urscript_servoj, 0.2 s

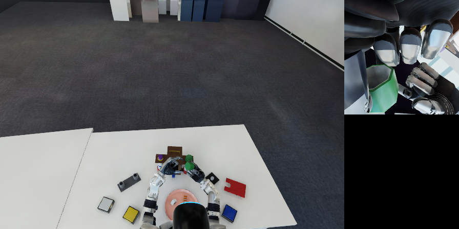R joints -15 -6 -11 2 46 42 37, 325 -59 241, -11 57 82, -89 -43 18, 39, tips -14 -72 126, -15 -124 125, -1 -82 78, 13 -84 73, 29 -89 66. L joints -22 9 -6 0 5 -3 -27, 331 -15 244, -15 -98 16, 90 -6 43, 50, tips 17 58 136, 16 121 134, 20 80 82, 32 83 74, 44 86 63. Camera -127 66 1125, 68 -3 -73, -1 -100 3
servoj([-0.2591, -0.0974, -0.1991, 0.0300, 0.8090, 0.7248, 0.6377]) # right
rq_move(140) # right
set_thumb([-0.014, -0.072, 0.126]) # right
set_index([-0.015, -0.124, 0.125]) # right
set_middle([-0.001, -0.082, 0.078]) # right
set_ring([0.013, -0.084, 0.073]) # right
set_little([0.029, -0.089, 0.066]) # right
servoj([-0.3786, 0.1564, -0.1007, -0.0069, 0.0870, -0.0455, -0.4771]) # left
rq_move(108) # left
set_thumb([0.017, 0.058, 0.136]) # left
set_index([0.016, 0.121, 0.134]) # left
set_middle([0.020, 0.080, 0.082]) # left
set_ring([0.032, 0.083, 0.074]) # left
set_little([0.044, 0.086, 0.063]) # left

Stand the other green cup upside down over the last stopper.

servoj([-0.2558, -0.0920, -0.1978, 0.0210, 0.8107, 0.7237, 0.6317]) # right
rq_move(255) # right
set_index([-0.014, -0.124, 0.125]) # right
rq_move(95) # left
set_thumb([0.017, 0.059, 0.136]) # left
